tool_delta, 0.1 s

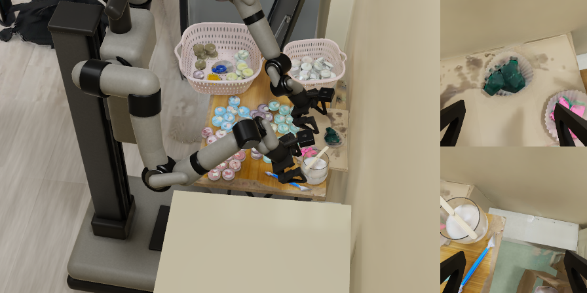R 222 1598 1201, 67 74 5, 8 -1 -100, 89. L 308 1700 1454, 61 75 -24, -37 0 -93, 81. Base. Camera 1782, 0 78 62, 100 0 0

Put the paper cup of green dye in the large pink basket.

R500500500500500500501 L504504505501502499501
